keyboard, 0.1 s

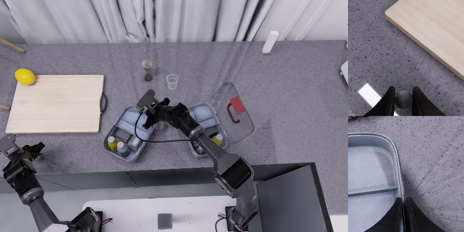R -70 921 394, -50 79 34, 58 1 81, 3. L -507 907 228, -42 78 47, 74 -1 67, 17. Camera 1013, 3 92 38, 100 -4 0

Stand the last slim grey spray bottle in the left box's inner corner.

R> x3 L> d21 r14 e1 l2 x17
